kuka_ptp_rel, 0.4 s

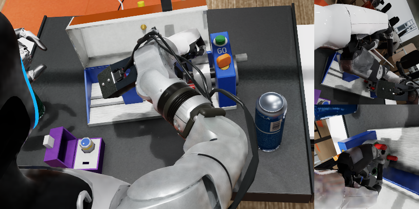R joints -57 -18 50 28 -67 34 50, 412 -93 72, 4 -26 -97, 99 15 0, 10, tips 10 90 180, 0 116 179, -11 83 117, -28 85 117, -46 87 119. L joints -8 50 -4 9 -37 -33 -32, 304 117 257, 9 -99 -8, -91 -5 -41, 23, tips 6 -83 183, -4 -124 180, -16 -83 118, -33 -83 117, -51 -87 118. Camera -117 -199 740, 55 19 -81, 11 -98 -16

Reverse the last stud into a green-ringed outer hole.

R: PTP_REL {A1 14.21, A2 0.77, A3 2.06, A4 -8.03, A5 -8.40, A6 11.82, A7 -17.64}
R: GRIP(0.0)
L: GRIP(30.1)
